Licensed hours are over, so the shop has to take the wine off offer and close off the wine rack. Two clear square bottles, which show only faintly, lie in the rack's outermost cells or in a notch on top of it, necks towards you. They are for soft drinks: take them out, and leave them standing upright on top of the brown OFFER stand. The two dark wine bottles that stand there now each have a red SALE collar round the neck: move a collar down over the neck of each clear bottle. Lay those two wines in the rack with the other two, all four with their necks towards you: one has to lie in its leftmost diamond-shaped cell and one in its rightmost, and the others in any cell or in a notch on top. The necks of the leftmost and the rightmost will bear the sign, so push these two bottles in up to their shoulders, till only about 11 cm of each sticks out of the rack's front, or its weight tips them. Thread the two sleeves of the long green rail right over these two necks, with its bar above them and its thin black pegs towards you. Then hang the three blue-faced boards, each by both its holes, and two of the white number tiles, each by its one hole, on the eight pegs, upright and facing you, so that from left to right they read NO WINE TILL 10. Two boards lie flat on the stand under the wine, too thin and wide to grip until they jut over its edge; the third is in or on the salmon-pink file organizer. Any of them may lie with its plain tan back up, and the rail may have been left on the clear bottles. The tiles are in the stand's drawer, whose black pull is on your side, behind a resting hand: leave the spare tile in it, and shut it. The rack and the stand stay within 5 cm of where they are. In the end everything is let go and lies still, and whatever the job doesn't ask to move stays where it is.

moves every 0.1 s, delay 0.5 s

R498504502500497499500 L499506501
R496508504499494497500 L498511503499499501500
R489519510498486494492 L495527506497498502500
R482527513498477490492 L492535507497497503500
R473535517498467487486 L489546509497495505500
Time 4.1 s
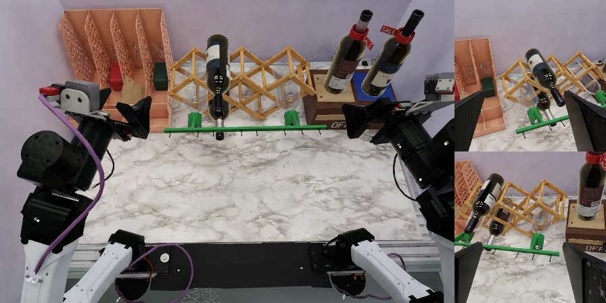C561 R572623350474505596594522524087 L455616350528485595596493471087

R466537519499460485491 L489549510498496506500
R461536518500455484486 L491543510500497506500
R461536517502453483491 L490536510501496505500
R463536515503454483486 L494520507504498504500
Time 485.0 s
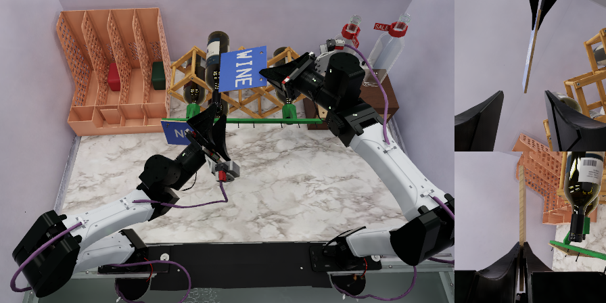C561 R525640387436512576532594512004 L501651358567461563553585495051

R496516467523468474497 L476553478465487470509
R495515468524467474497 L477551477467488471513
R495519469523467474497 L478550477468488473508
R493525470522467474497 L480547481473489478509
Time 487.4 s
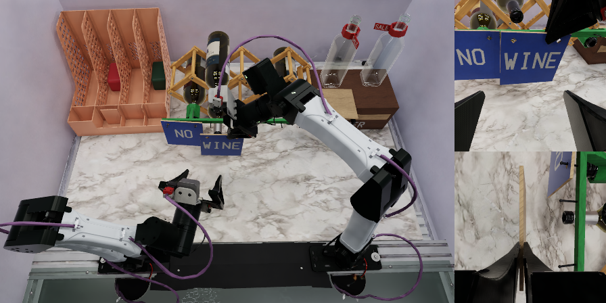C561 R502678362426568501499497600004 L488676335522489597597488477086

R504501502 L503519499502502514500
R504501502 L503519499502502514500
R504501502 L504517499502502513500
R504501502 L504511499501502511500
R503500501 L504505499501502507500
L503502499501502504500
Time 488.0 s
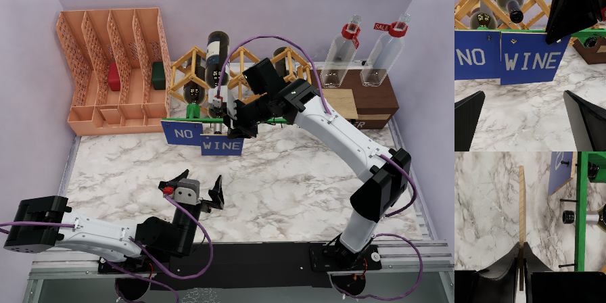C561 R503678362426568501499497600004 L488677335522489597597489477086

L503499499
L503499499
L503499499
L503499499
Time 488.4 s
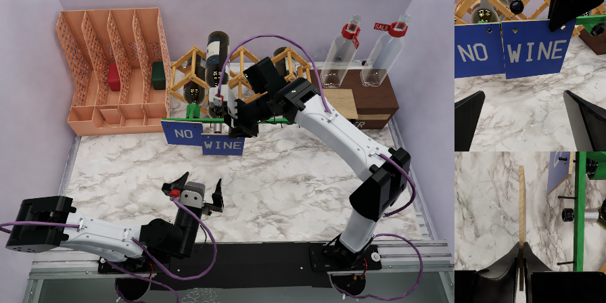C561 R504678363427568502500498600004 L488681335523491597597499477086

L503499499
L503499499
L503499499
L503499499
L502499499
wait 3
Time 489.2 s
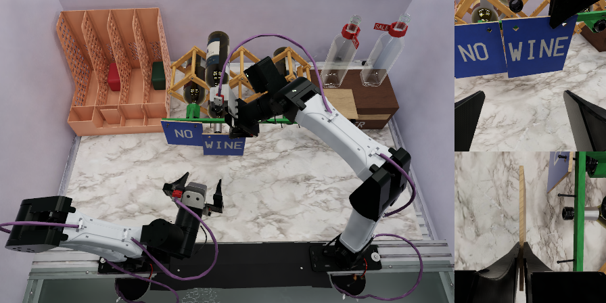C561 R504678363427569501500498600004 L488681335523491597597500476086

R500501505
R501502510499500498497
R501505516
R501508518
R502512516
R502511514
R500507510
R500503506501497500497
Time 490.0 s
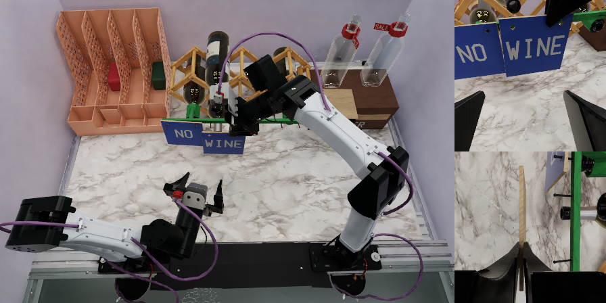C561 R503678366428569502501499600004 L489681335525491597597500475086

R499500501502497500497
R499499499501497500497
R500499498
R500499498
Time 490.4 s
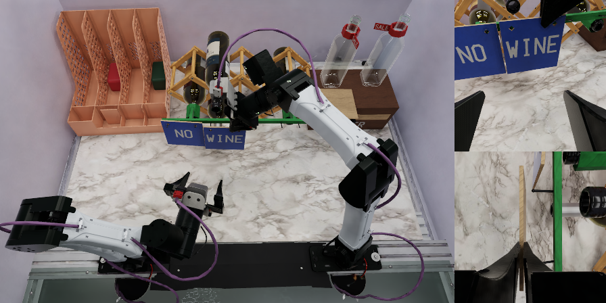C561 R504682372429571502502500600004 L489681335525491596597500475086

R500500498
R499501498
R499501498
hold
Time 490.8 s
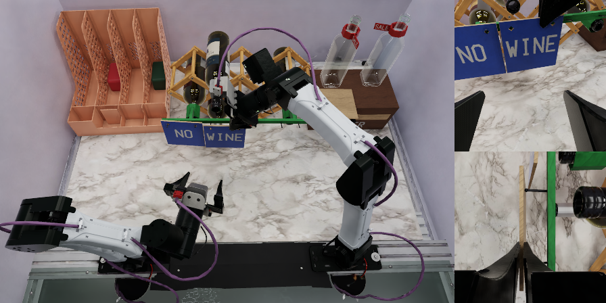C561 R504682373429571502501499600004 L489681335525491596597500475086

hold
hold
hold
R500502499
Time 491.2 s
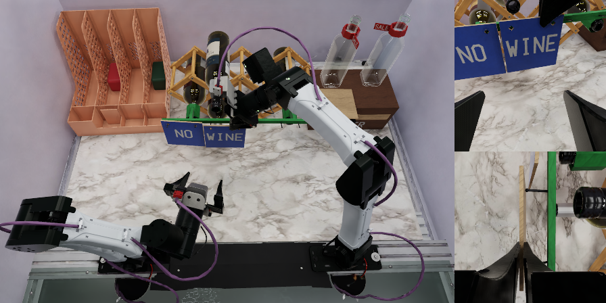C561 R504682372429571501501499600004 L489681335525491596597500475086

R500503500501498500497
R500504501
R500505502
R500506503
R500506503
R501505504
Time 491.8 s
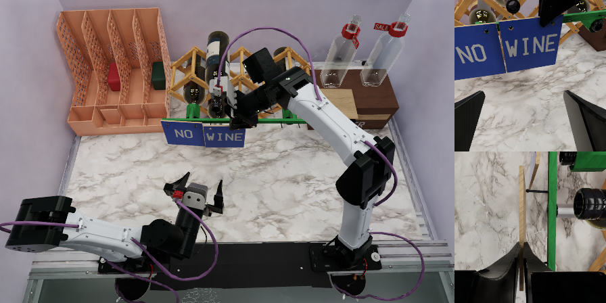C561 R504682372429570501500499600004 L489681335525491596597500475086

R501503505
R500502506
R500500506
R500499506
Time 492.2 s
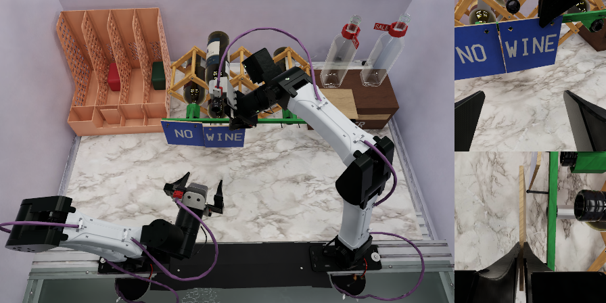C561 R504682373429570500498498600004 L489681335525491596597500475086

R500499506
R500500505
R500500504
R500500504
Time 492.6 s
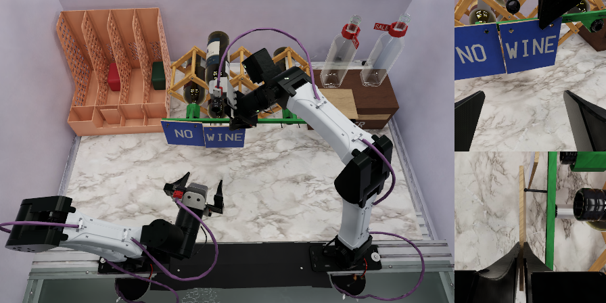C561 R504683373429571499498499600004 L489681335525491596597500475086

R500500504
R500500504
R500500504
R500500504
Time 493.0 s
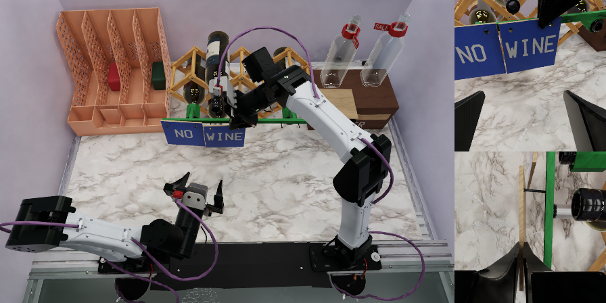C561 R504683374429570499498499600004 L489681335525491596597500475086

R500500504
R500500503
R500500503
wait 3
R499498503
R499497506501501500497
R499497507
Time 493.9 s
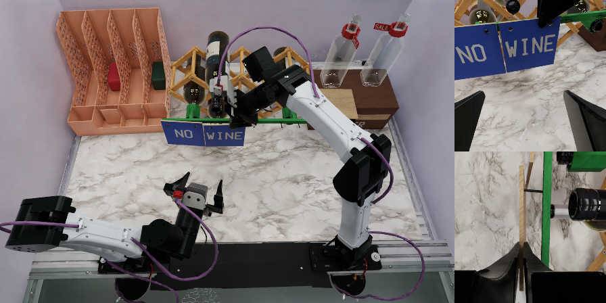C561 R504683374429570500498499600004 L489681335525491596597500475086

R501498506
R501497504
R501497502
R501497500
R501496499
R501497498
R501498498
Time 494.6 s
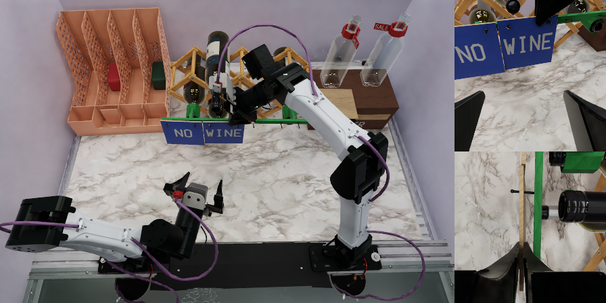C561 R504683377429570501499498600004 L489681335525491596597500475086

R501498498500500500514
R501498498500500500509
R501498498500500500507
R501498500
R501498499
R501498499
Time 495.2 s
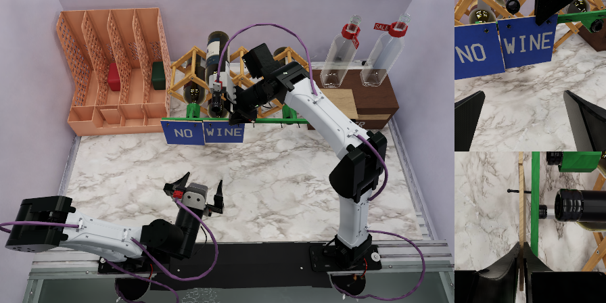C561 R504683378429570501499498600004 L489681335525491596597500475086

R501498499
R501498499
R501498499
R501499499
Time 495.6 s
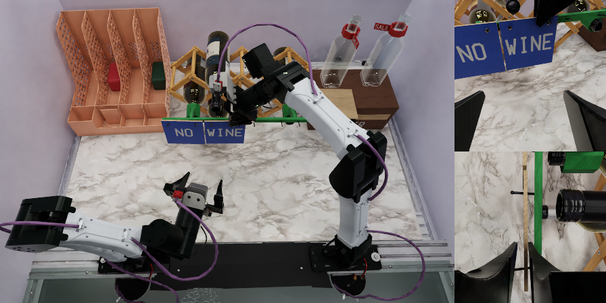C561 R504683377429570500499499600012 L489681335525491596597500475086

hold
R501499499
R501498499
R501499499
hold
R501499499
R501499499
R501499499
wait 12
R501491500501500501500
R502483501502499501500
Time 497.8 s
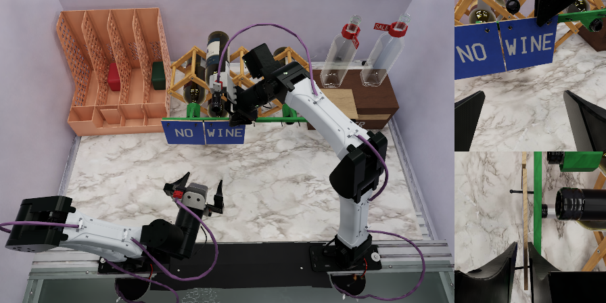C561 R504683377429570501500498600012 L489681335525491596597500475086

R504477500
R507472500
R510472498
R515476497
R517477496496499498500
R518479496495499498500
R510490476489498504500
